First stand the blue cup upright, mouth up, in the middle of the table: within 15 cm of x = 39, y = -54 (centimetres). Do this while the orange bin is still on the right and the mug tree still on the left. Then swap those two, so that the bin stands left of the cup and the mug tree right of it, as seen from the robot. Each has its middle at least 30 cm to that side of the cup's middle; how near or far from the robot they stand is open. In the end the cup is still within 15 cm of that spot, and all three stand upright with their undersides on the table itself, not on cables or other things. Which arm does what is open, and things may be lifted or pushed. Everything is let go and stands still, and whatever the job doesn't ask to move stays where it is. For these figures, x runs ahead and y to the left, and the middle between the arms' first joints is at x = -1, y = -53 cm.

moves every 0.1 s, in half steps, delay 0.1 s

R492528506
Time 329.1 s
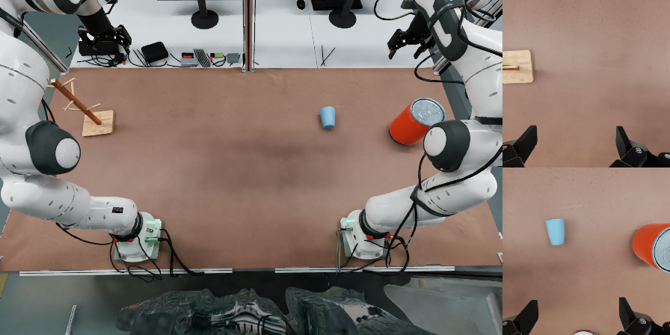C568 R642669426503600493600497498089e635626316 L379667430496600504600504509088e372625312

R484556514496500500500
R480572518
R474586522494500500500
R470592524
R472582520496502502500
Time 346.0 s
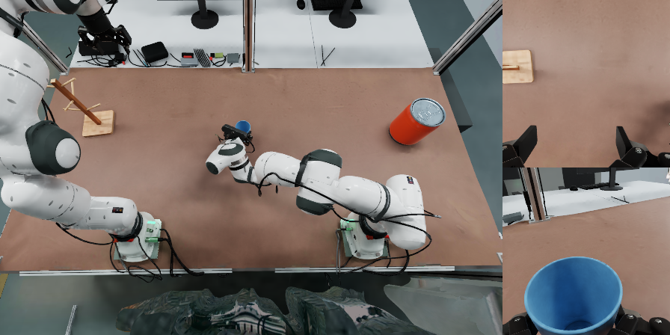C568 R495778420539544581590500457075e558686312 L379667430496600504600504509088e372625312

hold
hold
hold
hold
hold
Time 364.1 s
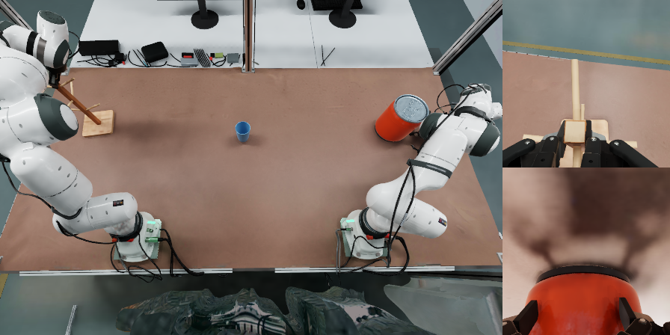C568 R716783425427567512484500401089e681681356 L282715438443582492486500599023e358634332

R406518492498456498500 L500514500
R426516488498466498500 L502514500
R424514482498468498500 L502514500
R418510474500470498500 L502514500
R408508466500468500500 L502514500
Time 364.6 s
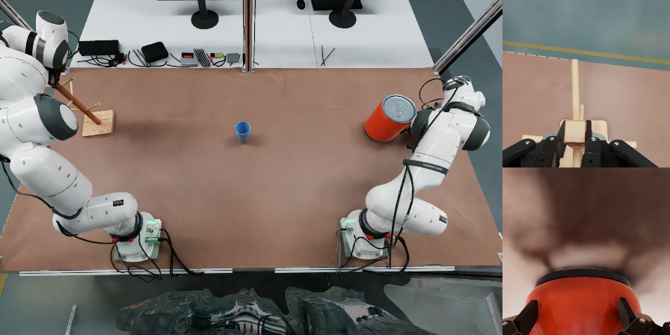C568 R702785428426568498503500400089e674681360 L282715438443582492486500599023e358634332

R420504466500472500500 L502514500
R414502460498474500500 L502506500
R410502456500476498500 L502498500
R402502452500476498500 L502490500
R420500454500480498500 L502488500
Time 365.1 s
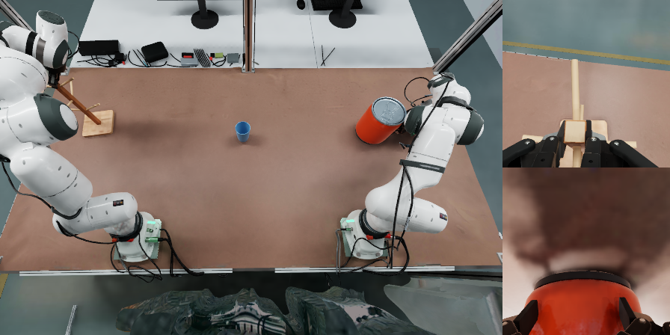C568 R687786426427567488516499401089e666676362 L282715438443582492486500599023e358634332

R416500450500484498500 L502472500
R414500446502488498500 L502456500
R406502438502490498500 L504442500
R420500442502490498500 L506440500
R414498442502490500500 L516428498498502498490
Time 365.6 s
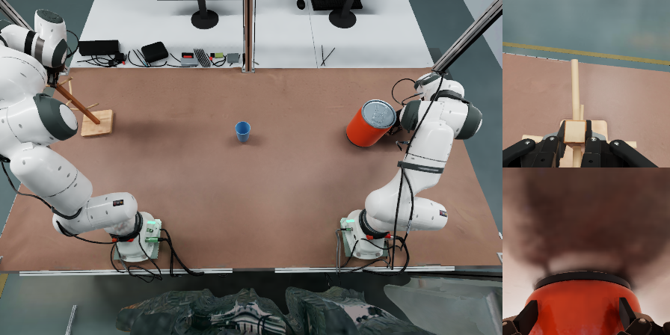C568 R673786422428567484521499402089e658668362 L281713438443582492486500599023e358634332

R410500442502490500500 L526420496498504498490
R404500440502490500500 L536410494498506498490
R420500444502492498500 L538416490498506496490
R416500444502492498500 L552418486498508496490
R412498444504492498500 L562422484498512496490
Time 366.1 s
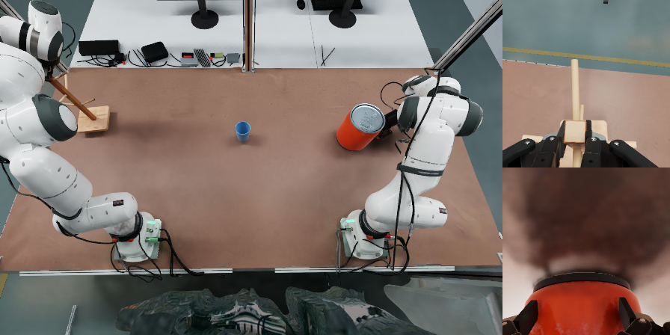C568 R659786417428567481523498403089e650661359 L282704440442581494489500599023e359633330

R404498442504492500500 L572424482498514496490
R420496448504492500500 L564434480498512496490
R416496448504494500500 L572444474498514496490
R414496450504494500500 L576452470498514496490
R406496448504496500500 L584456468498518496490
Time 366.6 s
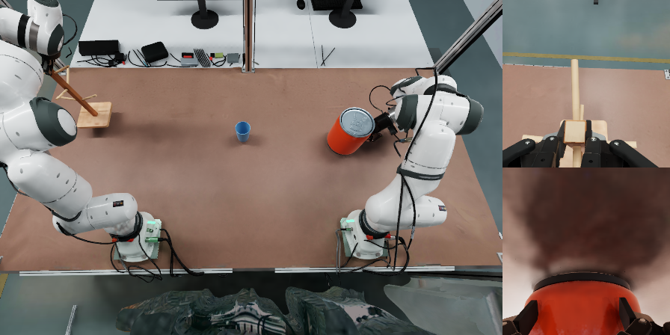C568 R645786411429567479526498404090e644654356 L290697441441581498497500600023e362631326

R420496454 L574460468498514496490
R416496452 L576460468498516496490
R414496450 L576462470500518496490
R406496446 L582462470500522498490
R422496452 L572464472500518498490
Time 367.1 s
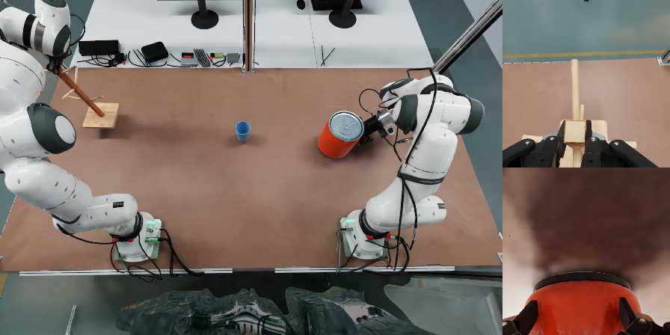C568 R630786406429567479527499404089e639649352 L301695439442582503506501600023e364628320

R418496450 L574464472500520498490
R416496448 L574464472500522498490
R408496446 L580464474500524498490
R424494452 L568464474502520498490
R420494452 L570464472502520498490
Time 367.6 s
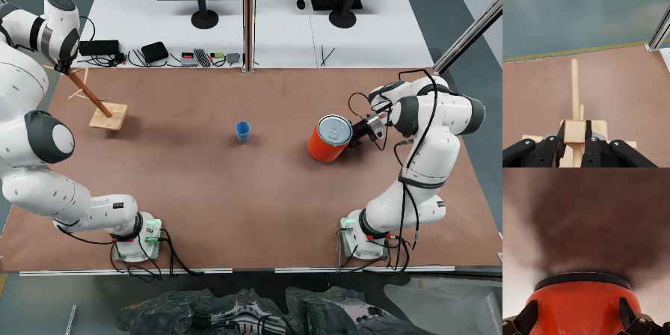C568 R616786401429567479528499404090e634645349 L312694438443582509517501599023e367626314

R418494450 L572464472502522500490
R410494448 L580464472500524500490
R426494452 L568464472500520500490
R500500500500500500500 L500500500500500500490
R500500500 L500500500500500500490
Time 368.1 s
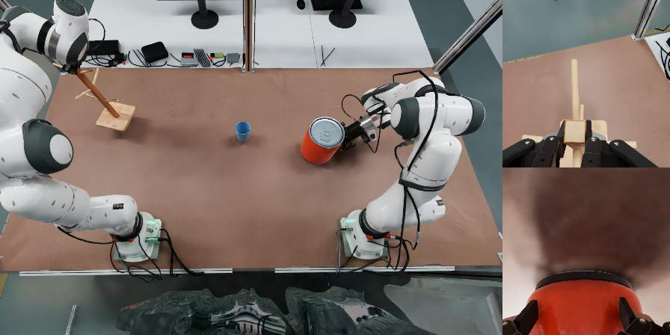C568 R607786398428566479528499404089e632643346 L322693437444582514527501596023e368625309

R516498508 L492500502
R518500504 L502492504
R514500500 L508484502
R512502496 L508478500
R510502496 L506476500
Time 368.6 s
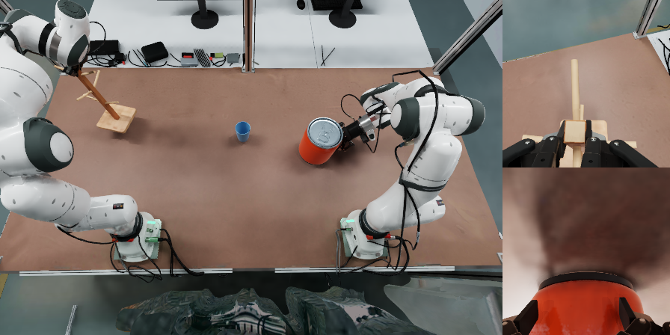C568 R608786399428567480527500404089e632643346 L320695438445582513526502597023e368625310

R510502496 L506476500
R510502496 L506476500
R508502496 L506478498
R506502496 L506482496
R504502498 L506488494
L504494490
L502500490
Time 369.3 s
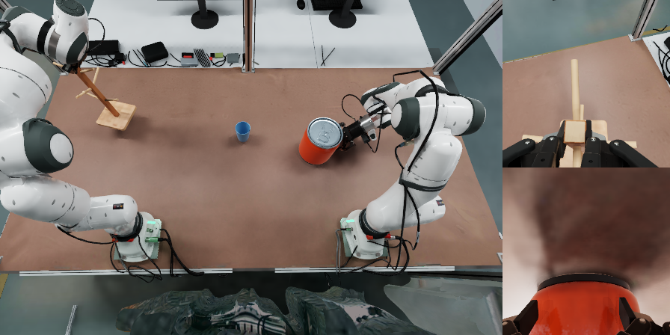C568 R609785399429567479528500404089e632643346 L321692438444582515526500596023e368625309

L500502492
L500504496
L500504498
hold
hold
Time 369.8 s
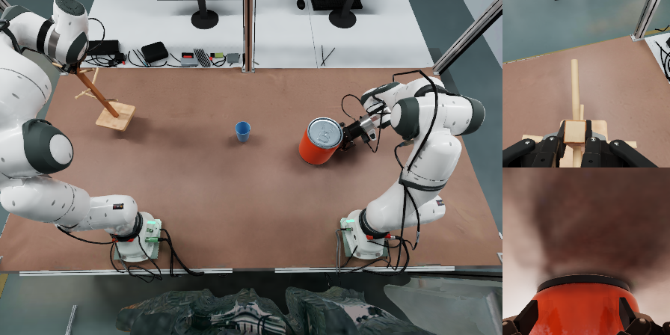C568 R609786399429567479528499404089e632643347 L321692438444582514526501597023e369624308

hold
R488498494 L512500498500502500490
R476496490500500498500 L524498496500504500490
R460498484 L544492492500510500490
R448498478 L558484488500514500490
R426498470 L572478482500518500490
R412496462504500496500 L580474478500522500490
R416494462 L564478478500520500490
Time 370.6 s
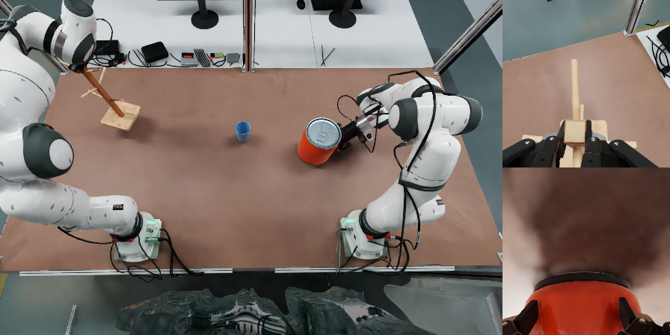C568 R602787397429567476530498405089e629643346 L332690438445581519533501594023e370624305

R410492456 L560480478500522498490
R406490450502506500500 L556484478500522498490
R404488448502508500500 L558486482500524496490
R402488446502510498500 L566486486500526496490
R402488444504508498500 L572486488502526494490
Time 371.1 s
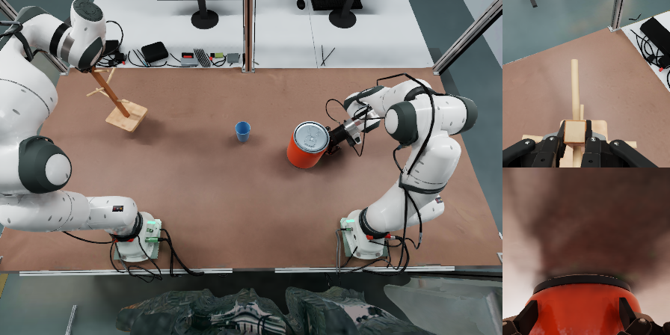C568 R587787392429567476530498405089e625641343 L343686434446581525544502590023e372623298

R404488444504508498500 L572486488502526494490
R402488442502508498500 L572486488502526492490
R404488442502508498500 L572486488500524492490
R408490444502508496500 L570486488500522492490
R408490448502508496500 L562486490500518494490
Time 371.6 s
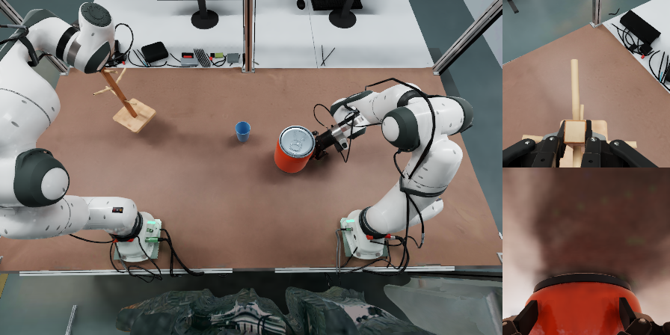C568 R569787385429566478528499404089e619639339 L355683432450581532555502583023e372623292

R408488448502508496500 L554488492500516494490
R412488450502508496500 L546492492500514494490
R412488450502508498500 L532496494500510492490
R412488450502508498500 L520498494500508492490
R414490452502508496500 L510500496500506492490
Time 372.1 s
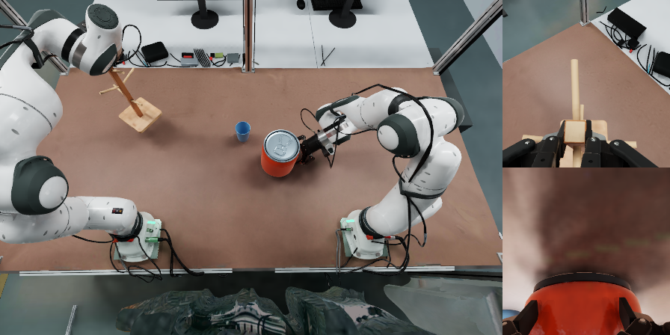C568 R551786379428566480526499403090e614638336 L362681431452580535560501580023e373623290

R414492454502508496500 L508500498500506494490
R412492456502508496500 L508502500500504494490
R412492460502508496500 L508502500500504494490
R500500500500500500500 L500500500500500500490
R500500500500500500500 L500500500
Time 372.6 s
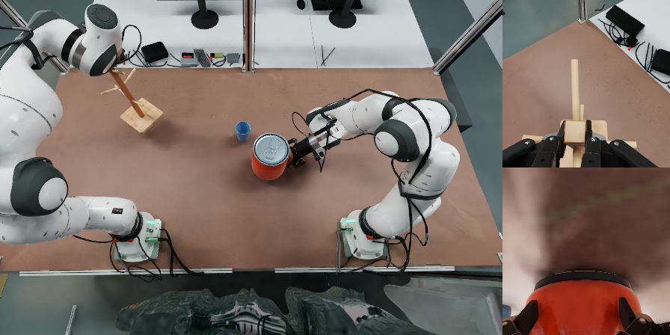C568 R540786375427566481524498403089e611638334 L363681431453581535561501579023e373623289

R522502508
R520502508
R512504502
R508504496
R506506494
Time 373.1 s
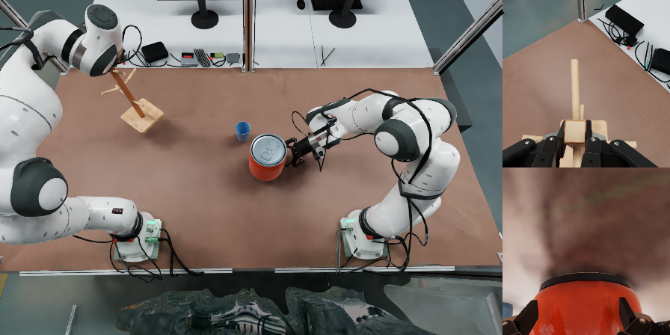C568 R542785376427566481524498403089e611638335 L364682431453581535561501579023e373623289

R506504494 L496498500
R504504496 L494498500
R504502496 L494498500
R504502498 L494498500
R504500498
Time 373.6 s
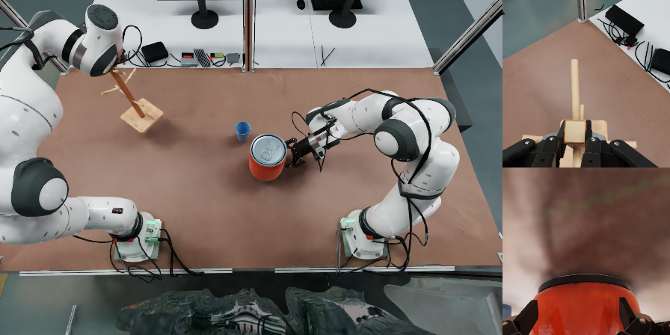C568 R542786376427566480524498403089e611639335 L363682431453581535561501579023e373623289

R504500498
R504500498
R504500498
hold
hold
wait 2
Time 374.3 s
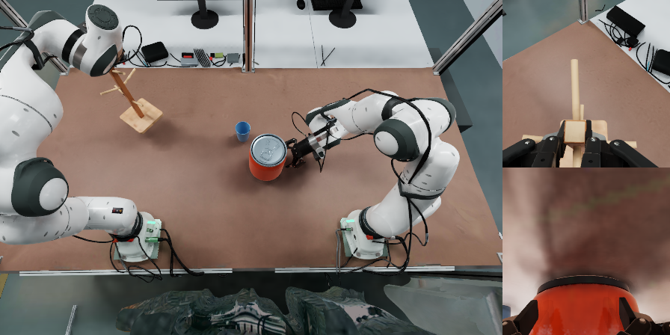C568 R543786376428566480525498403089e611639335 L363681431452581535560501580023e373623289

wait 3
R486496498
R474496496
R450496492
R430496492500504500500
R412494494
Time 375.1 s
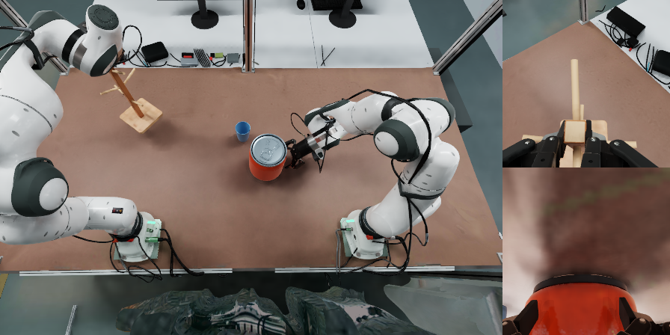C568 R540786374428566480526499403089e610639334 L363681431452580535560501580023e373623289

R402496494500506500500
R394496490498506500500
R392500490496508500500
R390504492496510500500
R390508494496510500500
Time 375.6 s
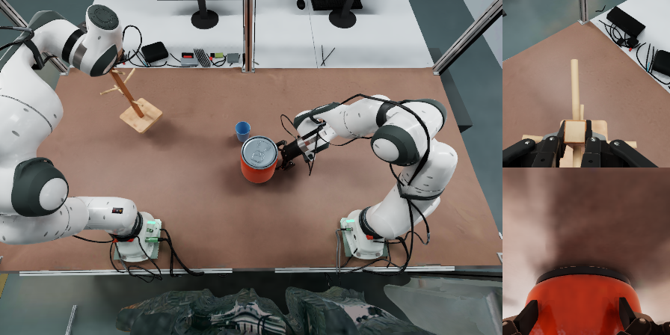C568 R526784371428567482525501403089e606639332 L363681431452580535560501580023e373623289

R390510494494510500500
R390512494494510500500
R388514493494510500500
R388514493494510500500
R386514491494510502500
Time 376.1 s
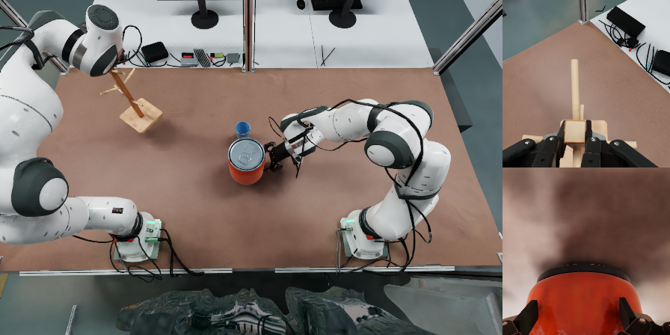C568 R511783369428568484523501403089e600641331 L363681431452580535560501580023e373623289

R386514491494510502500
R386514491494512502500
R386516491494512500500
R386514489494510500500
R386516489494512500500
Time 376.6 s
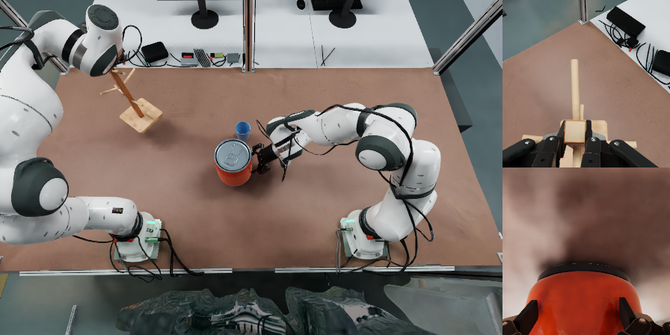C568 R496783367428568486521501402089e594645331 L363681431452580535560501580023e373623289

R386516491494512500500
R386518489494512500500
R386518489494512502500
R386516489494512502500
R386516487494512502500
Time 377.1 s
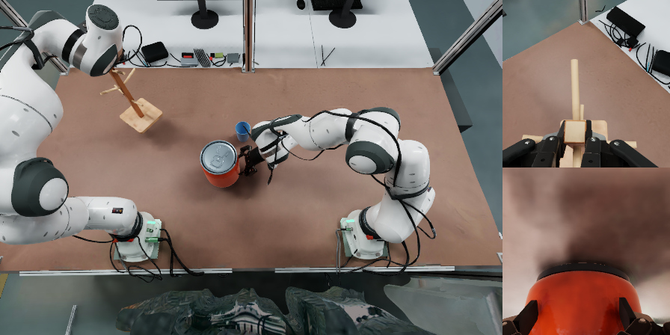C568 R481783364428568488518502402089e587650331 L363681431452580535560501580023e373623289

R386516487494512502500
R386518487494512500500
R386520485494510500500
R386520485494510500500
R388520485496508500500
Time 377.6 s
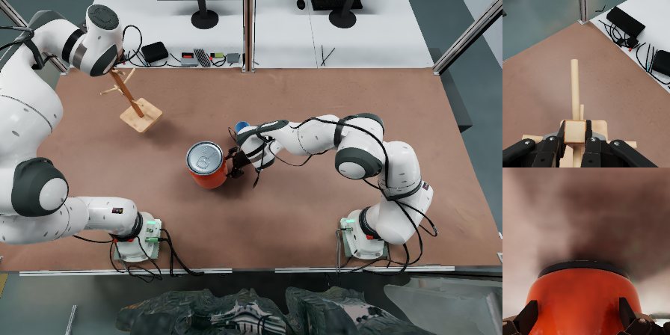C568 R465782362427568490514501401089e580657329 L363681431452580535560501580023e373623289

R390520484496508500500
R388520483496508500500
R388520483496508502500
R388520483496508502500
R390522484496508502500
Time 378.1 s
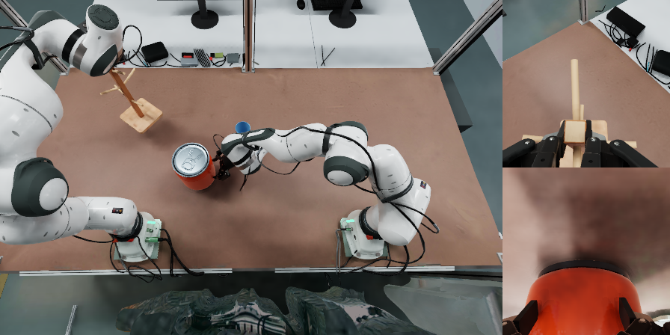C568 R450782360427568492512502401089e572665327 L363681431452580535560501580023e373623289

R398522486496508500500
R416524486496506500500
R426524490496506500500
R434522492496506500500
R440522492496506502500
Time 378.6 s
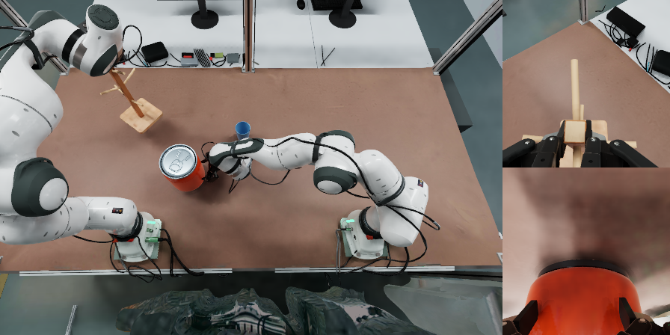C568 R438782358428569493511501401089e567672324 L363681431452580535560501580023e373623289

R446522490496504502500
R452522490
R456522490
R458522488
R458522488
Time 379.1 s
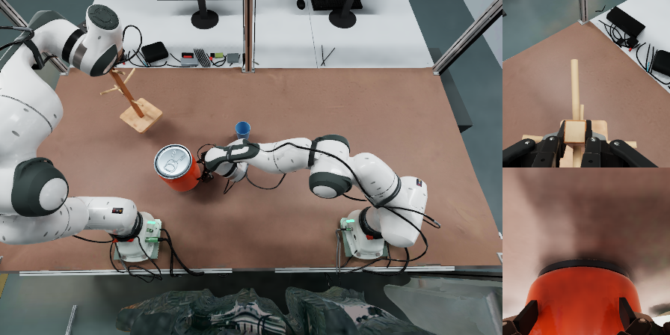C568 R433782358427568494510501400090e564675322 L363681431452580535560501580023e373623289

R458522488
R464522488
R468522488
R474522488
R478522488
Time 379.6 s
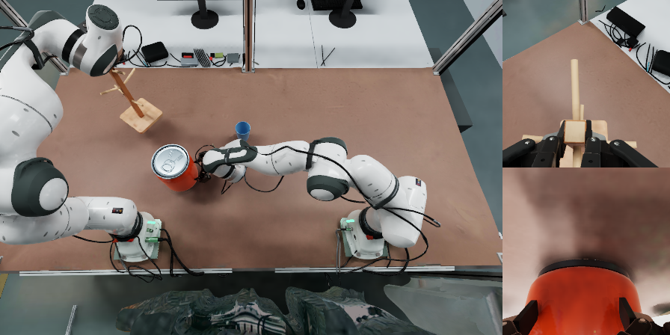C568 R430782358427568494509502400089e563677321 L363681431452580535560501580023e373623289

R478524488
R480524488
R480524488
R480522488
R480520488
R484514490
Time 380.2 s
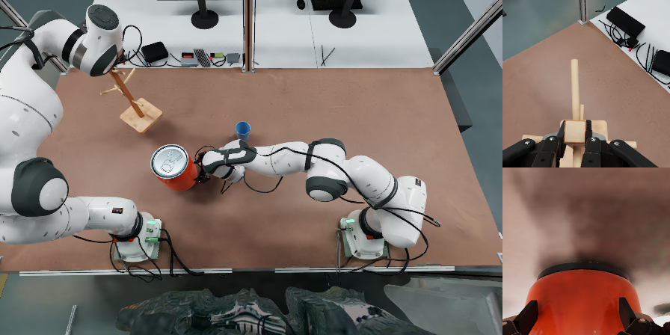C568 R429784357427568494509500400089e562679320 L363681431452580535560501580023e373623289

R488506492
R494498496
R498492498
R502492500
R504492500
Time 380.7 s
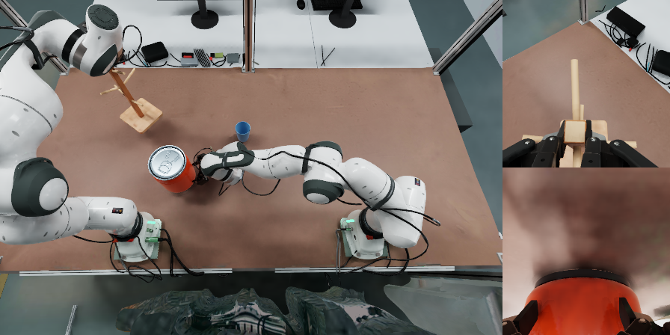C568 R427786356427568493509500400089e561682320 L363681431452580535560501580023e373623289

R504492500
R504492500
R504492500
R504492500
R504492500
R504494500
R504496500
R506498500
R506500500
R506500500
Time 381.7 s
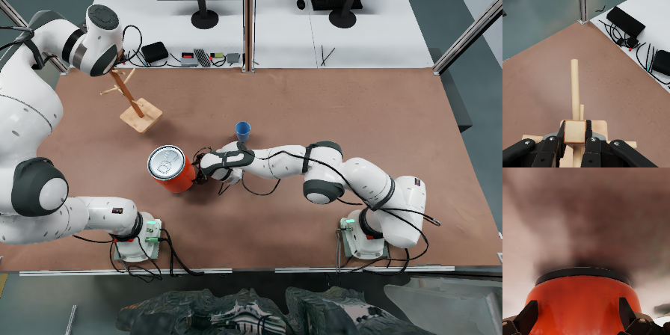C568 R427785356427568493509500400089e561682320 L363681431452580535560501580023e373623289

R506502500
R506500500
R504500500
R504502500
R504506500
R504506500
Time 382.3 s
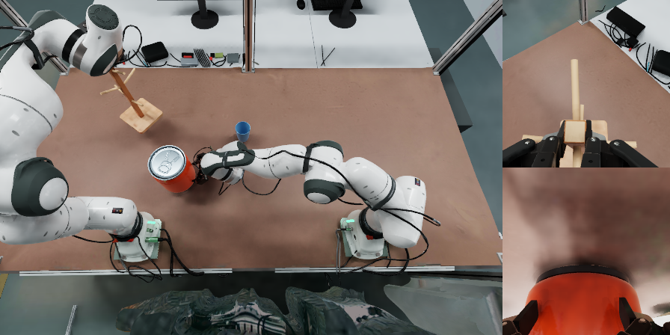C568 R428784356427568493509500400089e561681320 L363681431452580535560501580023e373623289

R502504500
hold
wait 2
R514494502 L516500500500504498490
R530486504 L532500500500506498490
R556474506 L558500498500510498490
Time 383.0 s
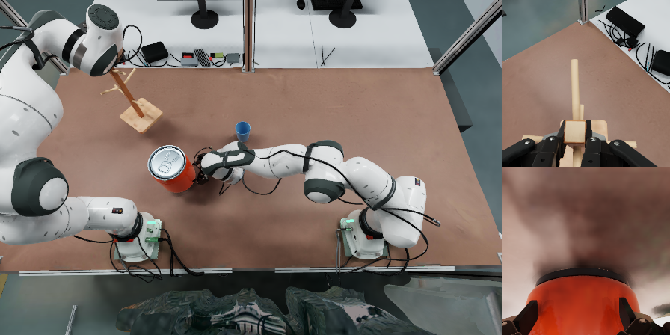C568 R429785356427568493509499400089e563679321 L364681431452580535561501579023e373623289

R578462510 L580500496500514498490
R594452510 L596500492500518498490
R600448510 L604500490500520498490
R596452508 L596500488500518498490
R594452508 L594500484498518496490
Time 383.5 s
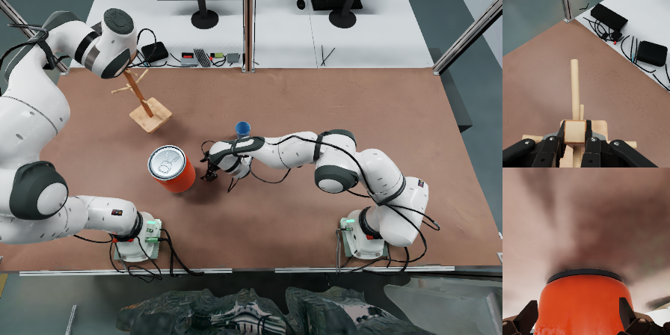C568 R442777359426567492510499400089e570667325 L380681431455580541569502572023e374623289

R592452508 L594500482498518496490
R586452508 L594500480498520494490
R586448510 L598500476498522494490
R586444512 L602502472498524494490
R582444514 L600502472496526494490
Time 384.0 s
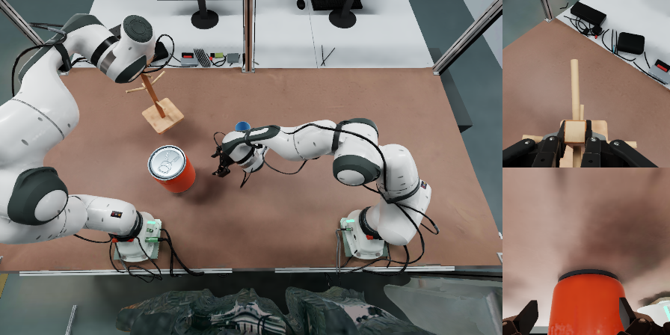C568 R457769362427568493510500400089e580654325 L397681429460579546577502564023e375623288

R582442514 L600502470496528494490
R582440514 L600500468496530494490
R578442514 L594500468496530494490
R578440516 L594500466496530496490
R580440518 L594500462496532496490
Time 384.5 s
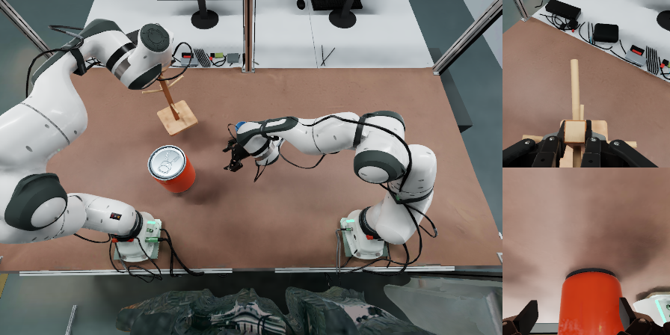C568 R471760365428569493509499400089e591643323 L415681425468580551586502551023e375623287

R578442518 L592500462496532496490
R580444520 L594500458496534496490
R582444522 L592500456496534496490
R580446522 L590500456496532496490
R580448524 L588500454496534496490
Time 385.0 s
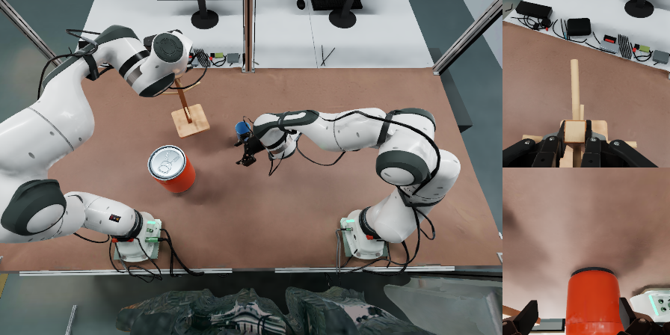C568 R486752368427568493510500400089e602634318 L433681420477580556594502535023e376623287

R582448524 L588500452496534496490
R578450524 L586502452496534496490
R580450524 L586502450498534496490
R582450526 L586504448498536496490
R578452526 L584504448496534496490
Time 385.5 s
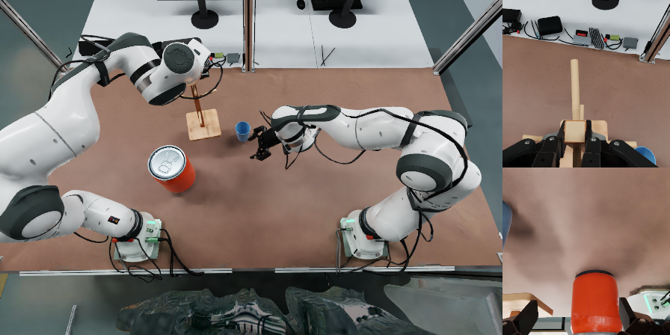C568 R502746372428569492511500401089e612629312 L450680414488580559599502517023e376623286

R580454526498506502500 L582506446496536496490
R582454528498506502500 L582508446496536498490
R578456528 L582508448496536498490
R580458528 L582510446496536498490
R580460530 L586512446496536496490
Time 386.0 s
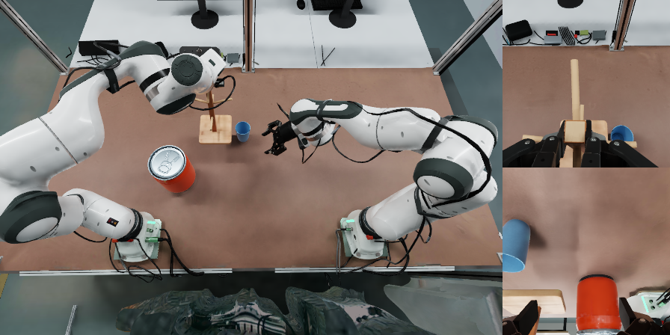C568 R518742376428569493510500400089e620625306 L465679405500580560600503497023e376623285

R578462532 L584512450496534496490
R580464532 L586514452494536496490
R580464534 L588514452494536498490
R578466534 L588512454494536498490
R578468536 L592510456496536498490
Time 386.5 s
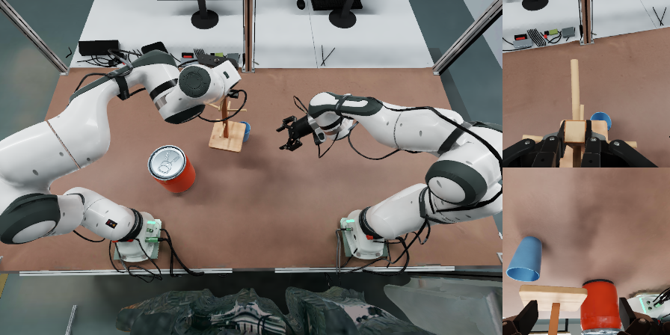C568 R535740380428569492509498400089e626624301 L481681397511580559597503477023e377623286

R580468538 L598508456496536496490
R578470538504502504500 L596508458494534496490
R580470540506500504500 L598508460494534496490
R580470540506500504500 L598508460494536496490
R578470540506500506500 L598506462494534496490
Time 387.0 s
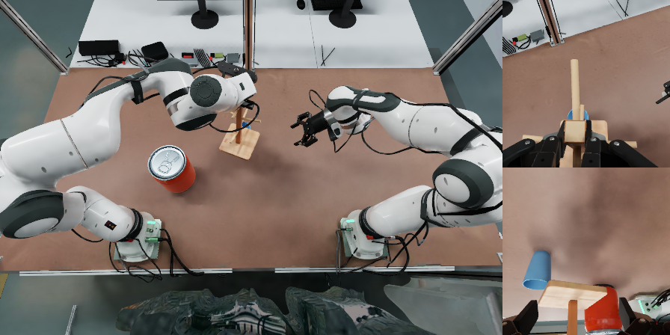C568 R551739385429569492509497400089e631623299 L497682389522580555591503459023e380623290

R580472542506502506500 L598508462494534496490
R582472544506502506500 L600508462494534496490
R580472544506502504500 L600508462494534496490
R582472544506500504500 L602508462494534496490
R582470546506500504500 L602508464494534496490
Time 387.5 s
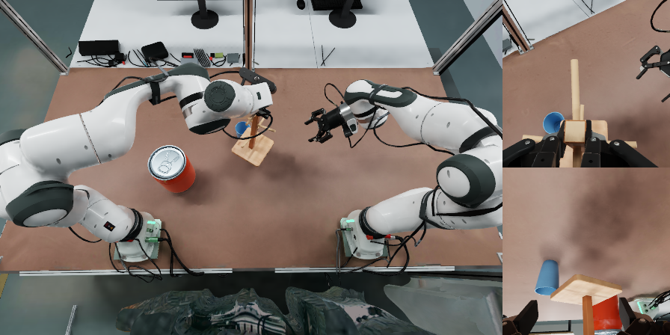C568 R567738389428569491508497400089e634623298 L513684382532581550582503442023e386624296

R580470548506500504500 L600508464494534496490
R582468552508502504500 L602508466494532496490
R582468558508502504500 L604508466496532496490
R582468558508500502500 L602506468496532496490
R584470560508500502500 L604506470496532496490
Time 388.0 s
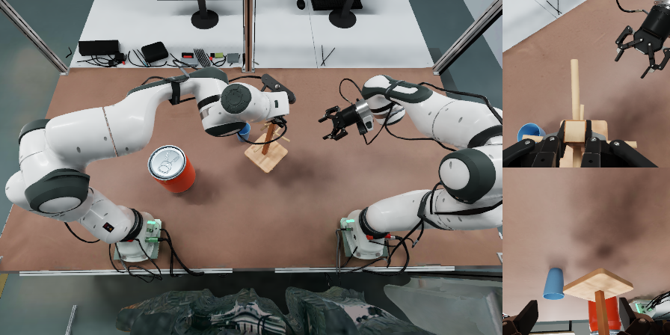C568 R583737392428568492508497400089e636623298 L530687375540582542570502429023e393627304

R586472564506500502500 L604506472498532496490
R584476564506500502500 L604506476498530496490
R588482568506500502500 L606506476500530496490
R590486570 L606504476500528496490
R590490570 L604504476500528496490
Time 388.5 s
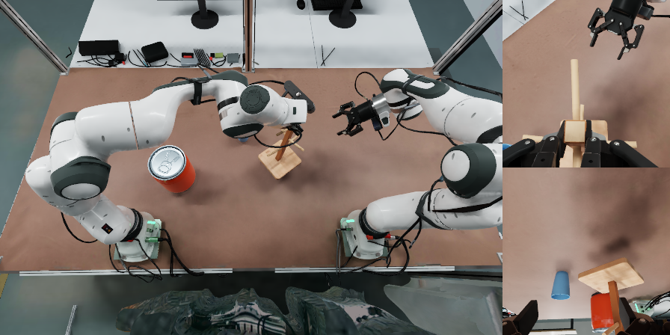C568 R599734396427568493508498400089e638623299 L547690369546582534557501418023e402632312

R592492570 L604502474500526496490
R596492570 L604502474500526496490
R594492570 L600502476500526498490
R598492572 L600502476500524498490
R602492572 L602500476500524498490
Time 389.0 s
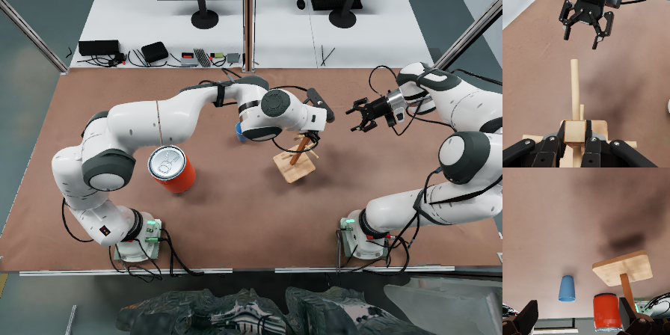C568 R614733401426567493507498400089e640624305 L564694364551582527545501411023e414641319

R598492570 L598498478498522496490
R572494560 L596508478498520496490
R546496552 L594520480498518496490
R524498544 L576518486500514496490
R514498540504498496500 L562532492500510496490
